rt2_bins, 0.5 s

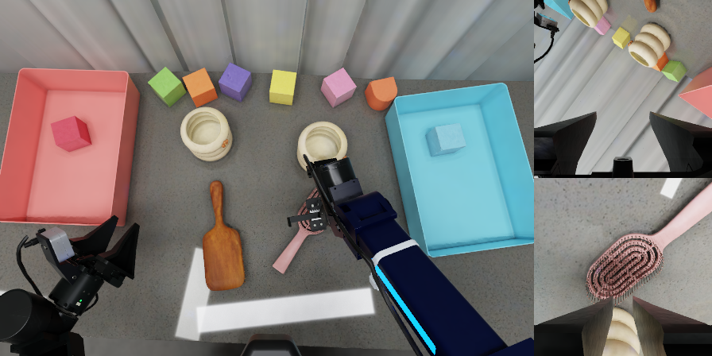R 400 -102 98, 18 5 -98, -19 98 2, 18. L 352 257 227, 87 -44 -23, 23 76 -61, 69. Camera 308 6 855, 20 2 -98, 2 -100 -2

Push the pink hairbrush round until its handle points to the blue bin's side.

0 101 172 115 123 150 128 255 128 128 128 127 128 128 49
